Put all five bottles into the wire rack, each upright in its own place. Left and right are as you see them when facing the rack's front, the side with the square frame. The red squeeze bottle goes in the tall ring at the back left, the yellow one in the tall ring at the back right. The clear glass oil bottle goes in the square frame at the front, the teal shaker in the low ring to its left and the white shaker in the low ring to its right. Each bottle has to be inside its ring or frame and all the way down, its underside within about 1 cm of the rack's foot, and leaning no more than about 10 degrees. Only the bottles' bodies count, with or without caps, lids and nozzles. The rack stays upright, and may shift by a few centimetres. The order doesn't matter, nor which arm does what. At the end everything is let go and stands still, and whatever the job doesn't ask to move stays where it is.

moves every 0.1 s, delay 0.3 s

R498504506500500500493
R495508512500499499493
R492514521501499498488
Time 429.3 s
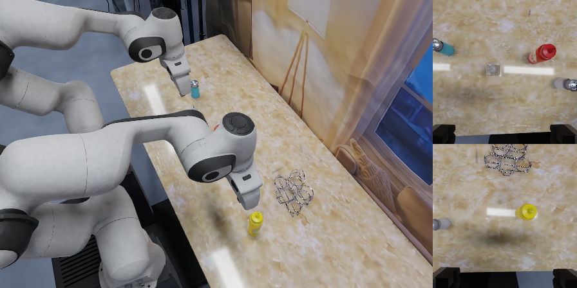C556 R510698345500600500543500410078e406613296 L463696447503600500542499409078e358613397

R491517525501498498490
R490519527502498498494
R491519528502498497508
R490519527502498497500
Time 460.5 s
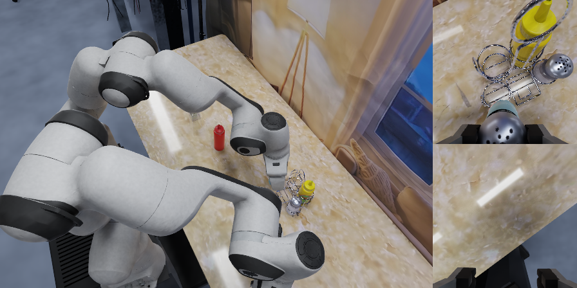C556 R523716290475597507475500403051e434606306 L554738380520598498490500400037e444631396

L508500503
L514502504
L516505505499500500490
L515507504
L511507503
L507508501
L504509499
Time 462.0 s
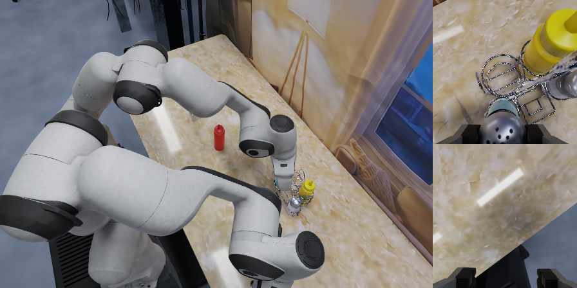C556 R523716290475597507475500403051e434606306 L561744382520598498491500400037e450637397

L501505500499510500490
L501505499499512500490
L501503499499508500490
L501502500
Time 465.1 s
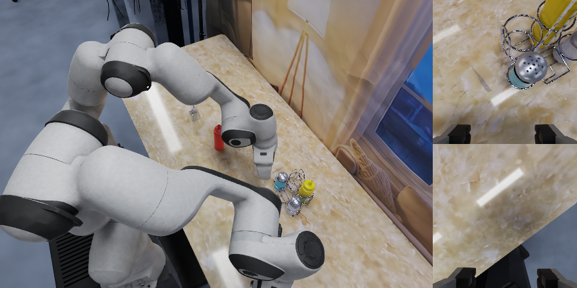C556 R523716290475597507475500403051e434606306 L544743395520598496487499401054e440626403

L474488520500494500500
L474488521500494500500
L475487522501494500500
L476487522501495500500
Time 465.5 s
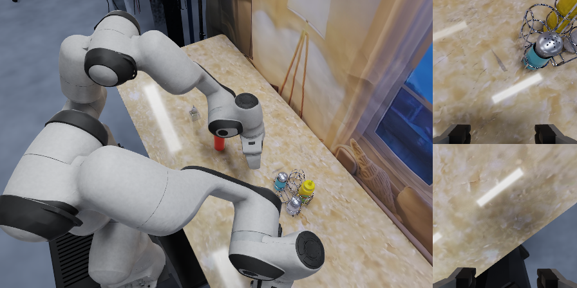C556 R523716290475597507475500403051e434606306 L534738403520598498495499400054e432620406

L476487521500495500500
L475488522500495500500
L476487524500494500500
L476488523501494500500
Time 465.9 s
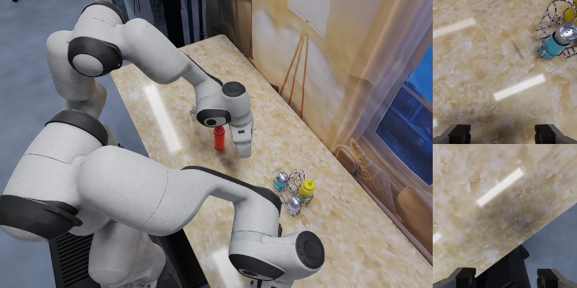C556 R523716290475597507475500403051e434606306 L524733412520598500503499400054e422614409

L476489523500495500500
L476491524500495500500
L476492525500495500500
L476494524501495500500
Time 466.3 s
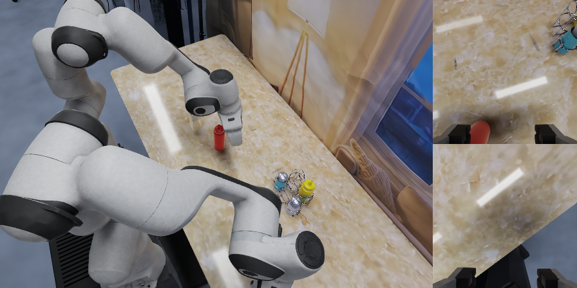C556 R523716290475597507475500403051e434606306 L515729422520598502511499401054e413610412

L475495523501494500500
L475496524500494500500
L475498525500495499500
L475499524500495499500
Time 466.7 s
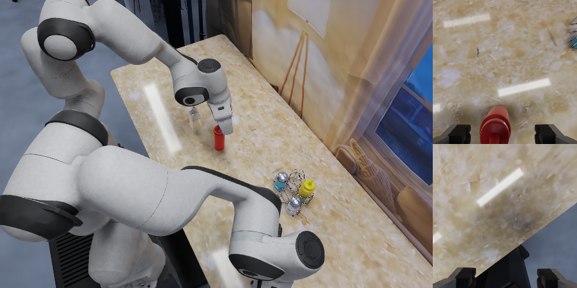C556 R523716290475597507475500403051e434606306 L505726432520598504519500402054e404608415

L474500523501495500500
L474501523501494500500
L475501524500494500500
L475502523500495500500
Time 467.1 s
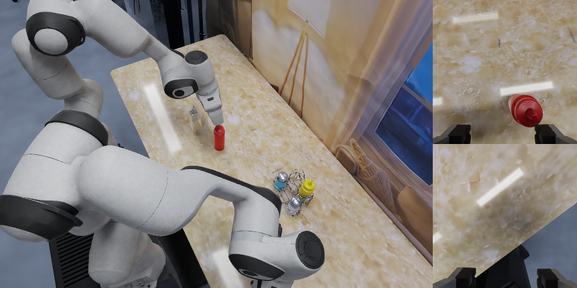C556 R523716290475597507475500403051e434606306 L495726442520598505527500404054e397607416

L476502522500496500500
L485502513
L488502510500497499500
L489503510500497500500
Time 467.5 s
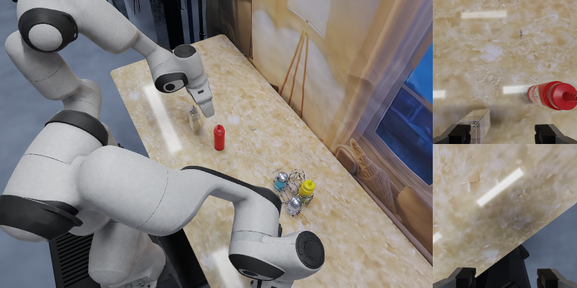C556 R523716290475597507475500403051e434606306 L485726452519598507535500406054e391606418

L486503513501497500500
L488501510
L494500503
L495501503
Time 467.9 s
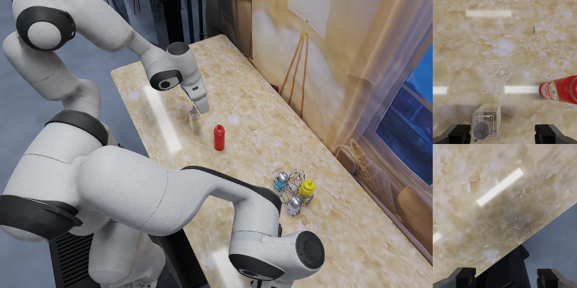C556 R523716290475597507475500403051e434606306 L480728457519598508539500408054e389606418

L495502505500499500500
L493503506
L494502505
L495502505
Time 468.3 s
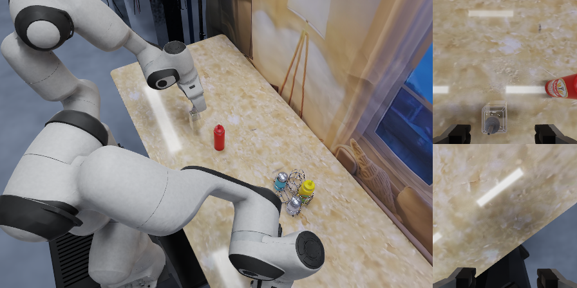C556 R523716290475597507475500403051e434606306 L478728459519598508540500408054e388606418

L495502506
L496502504
L498501501
hold
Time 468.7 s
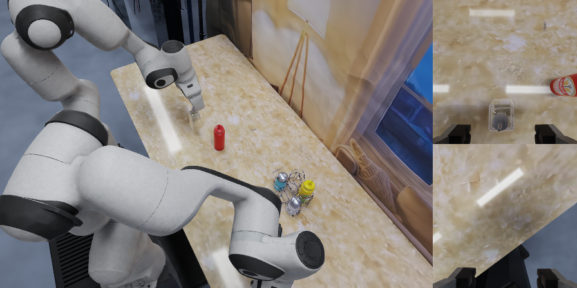C556 R523716290475597507475500403051e434606306 L476729461519598508540500408054e387606418

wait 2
L500509499500499499500
L499517498
L499526498
L501526499
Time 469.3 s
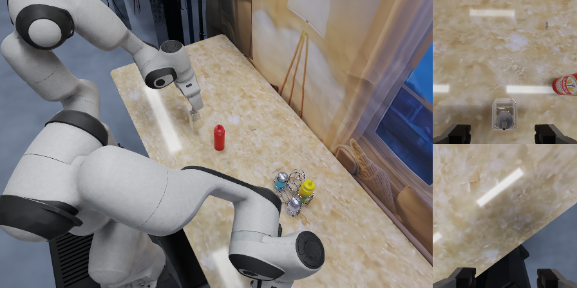C556 R523716290475597507475500403051e434606306 L475730461519598508540500408054e390607419

L501522500500499500500
L501519500
L501512500500500500493
L501509501500500500493
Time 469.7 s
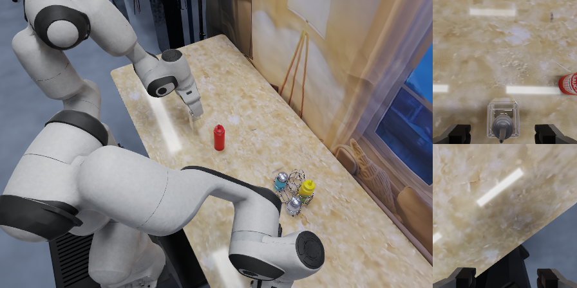C556 R523716290475597507475500403051e434606306 L475740461519598509541500409054e399608420

L501504501500500500486
L501501501500500500486
L501500500500500500486
L500500499500500500487
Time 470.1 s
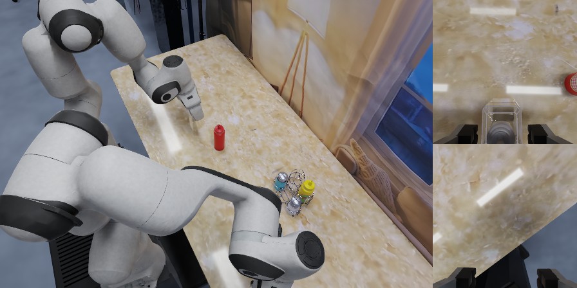C556 R523716290475597507475500403051e434606306 L475744461519598509541500409041e405609420

L500500499500500500486
L500500499500500500488
L500500500500500500493
L500500500500500500493
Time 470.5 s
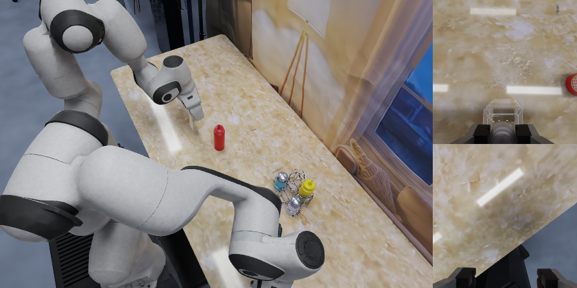C556 R523716290475597507475500403051e434606306 L475744461519598509541500409020e406609420

L501492493500500500493
L502485487
L503480478
L503482475
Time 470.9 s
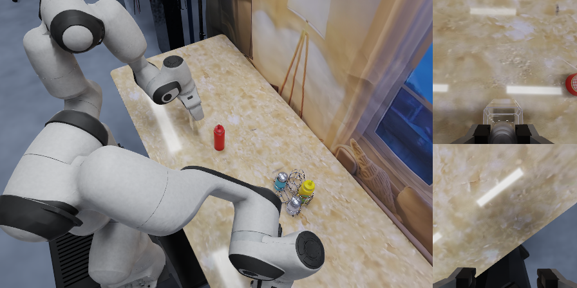C556 R523716290475597507475500403051e434606306 L475743460519598509541500409020e403608420

L506486469
L507487468
L507488469
L508489469500501500490
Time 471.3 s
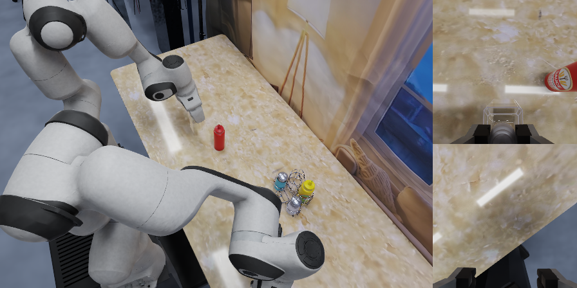C556 R523716290475597507475500403051e434606306 L477736449519598509541500409020e394607418

L509490468
L510490468
L512491468
L514491469
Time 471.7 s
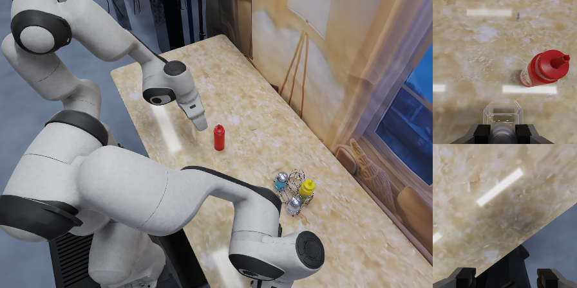C556 R523716290475597507475500403051e434606306 L480732436519598508540500408020e389606415

L516493469500501500490
L517494470
L520496471
L522497472
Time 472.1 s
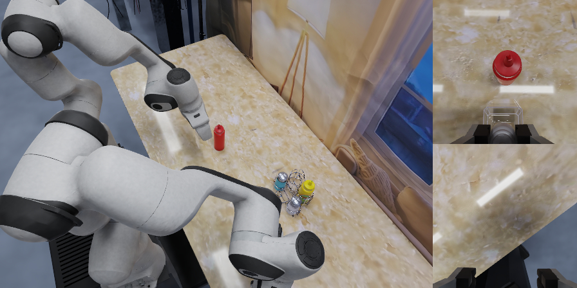C556 R523716290475597507475500403051e434606306 L485728422520598508539500408020e388606413

L525497473
L525498474500501501490
L527499477
L528500477
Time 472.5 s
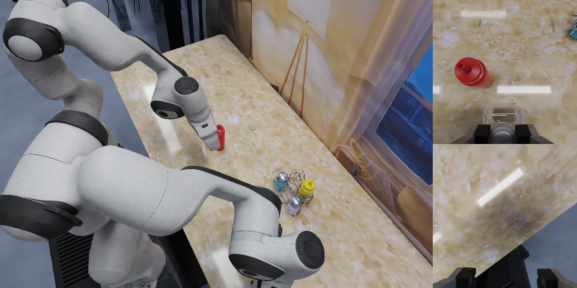C556 R523716290475597507475500403051e434606306 L493727410520598508539500408020e394606411

L530501478
L530502479
L531502481500501500490
L531502481
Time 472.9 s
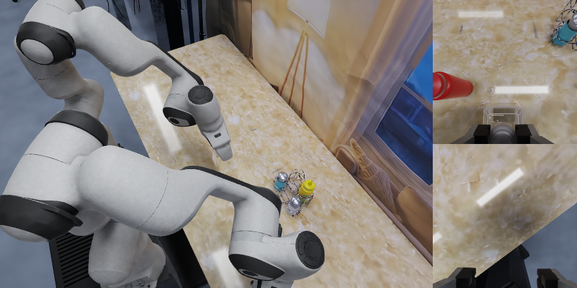C556 R523716290475597507475500403051e434606306 L504727400519598508538500407020e403608409

L531501481
L532501481
L532501481500501500490
L531502481
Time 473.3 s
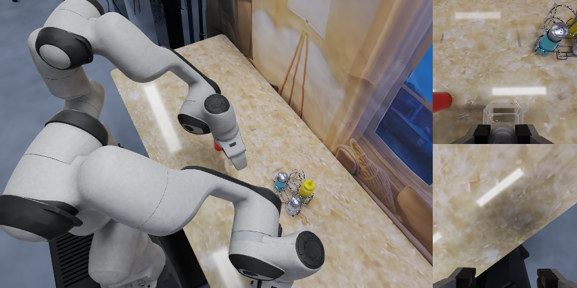C556 R523716290475597507475500403051e434606306 L516728392520598507537500407020e414611407

L530501480
L531500480
L531500480501501501490
L531501480
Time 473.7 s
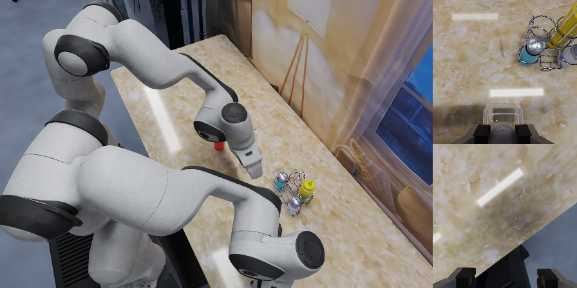C556 R523716290475597507475500403051e434606306 L528729384520598507536499407020e424615405

L531500479
L530499481
L519500489
L516500491
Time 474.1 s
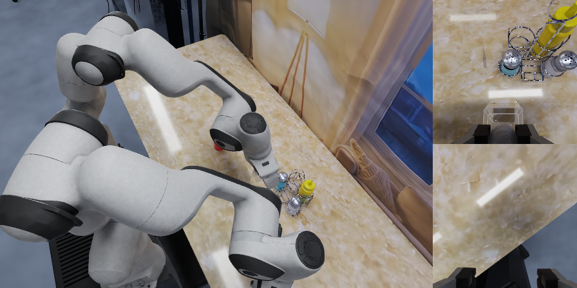C556 R523716290475597507475500403051e434606306 L540729375520598507535500406020e432620403

L515500492
L518500489
L515501492
L512500495500501500490
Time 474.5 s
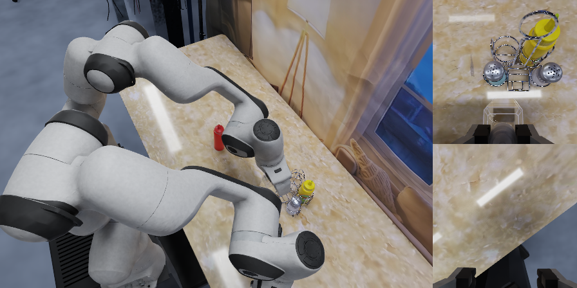C556 R523716290475597507475500403051e434606306 L547729370520598507535500406020e438625401

L509499497
L508500497
L508501497
L508500497
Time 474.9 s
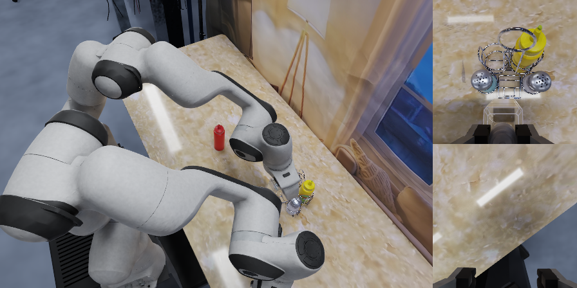C556 R523716290475597507475500403051e434606306 L552729368520598507534500406020e442628399

L508500497
L506500498
L504500499
hold
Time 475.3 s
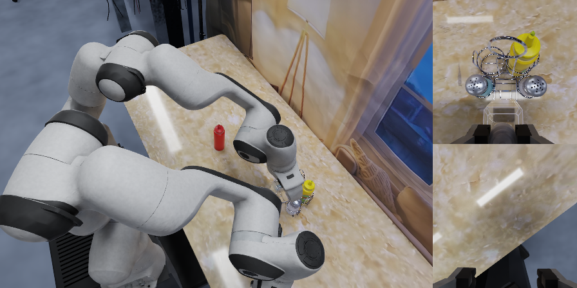C556 R523716290475597507475500403051e434606306 L555729366520598507534500406020e443630399

hold
hold
L505500502
L510500504
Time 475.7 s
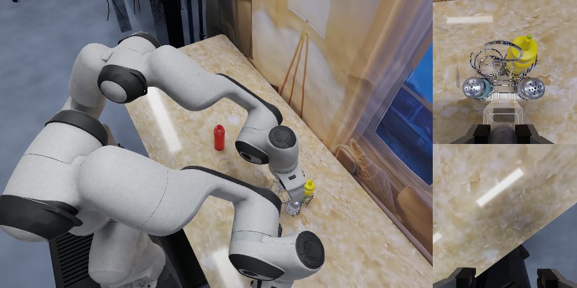C556 R523716290475597507475500403051e434606306 L555729366520598507534500406020e444631399

L515502506
L517503506
L514505505
L512506504
L507508502
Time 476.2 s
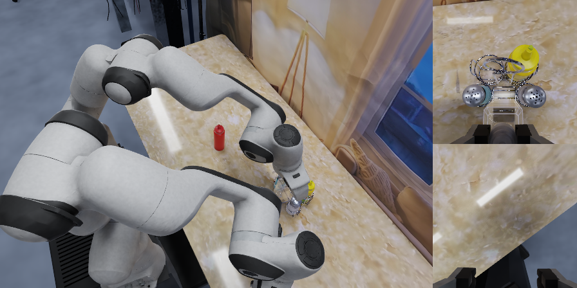C556 R523716290475597507475500403051e434606306 L560730368520598507534500406020e447633399

L504509501
L501509501
L501509501
L501505500
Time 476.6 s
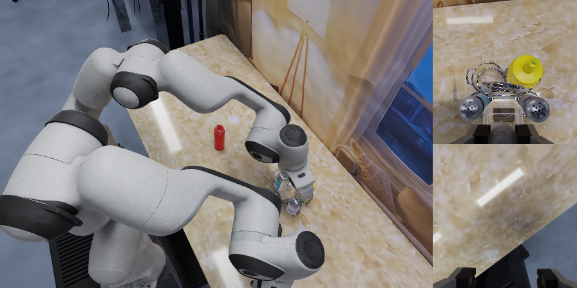C556 R523716290475597507475500403051e434606306 L563733369519598507534500406020e450637399

L501505500
L501505500
L501505501
L501506500
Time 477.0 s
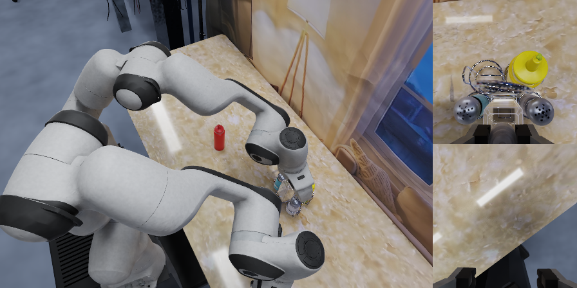C556 R523716290475597507475500403051e434606306 L563735369519598507534500406020e451638399

L501506500
L500506500
L501504501
hold
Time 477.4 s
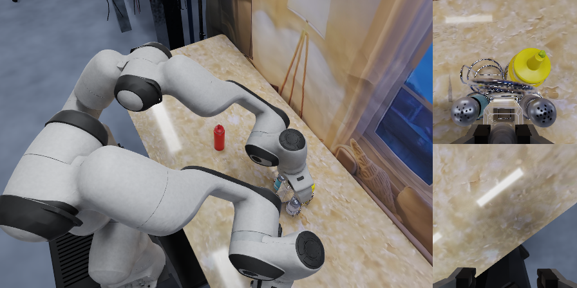C556 R523716290475597507475500403051e434606306 L563738369519598507534500406020e451639399

hold
hold
hold
L500504500
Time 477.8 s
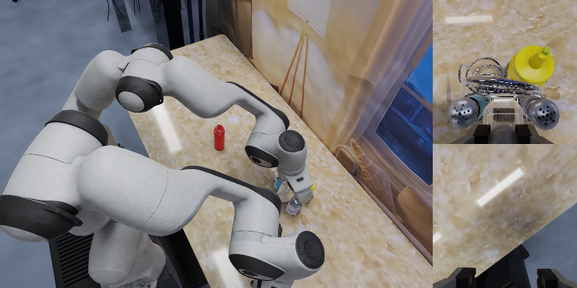C556 R523716290475597507475500403051e434606306 L564739369519598507534500406020e452640398

L500509500
L500511500
L501510500
L501505500
L500504500
L500503500500500500524
L501502500500500500524
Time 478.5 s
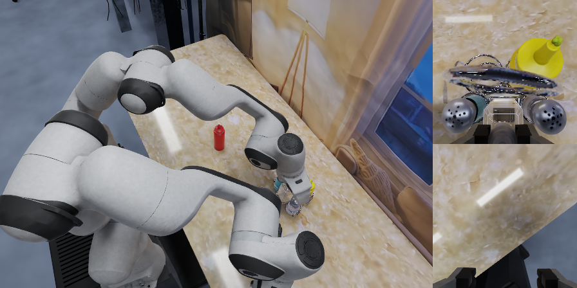C556 R523716290475597507475500403051e434606306 L563742369519598507534500406020e453641398

L501500500500500500519
hold
hold
hold
